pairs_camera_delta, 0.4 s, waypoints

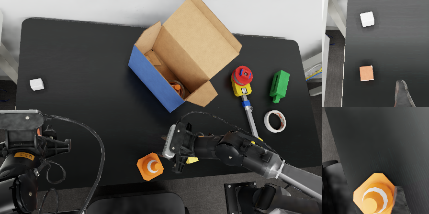R 8 117 707, -73 12 68, 24 -88 41, 45. L -271 54 533, -24 -35 91, 97 0 26, 38. Camera 850, 25 -24 -94

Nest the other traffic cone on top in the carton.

R: position x=+16 y=+58 z=+9 rotation rx=+12.6 ry=-2.6 rz=-21.9 | L: position x=+0 y=+0 z=+0 grip=+1
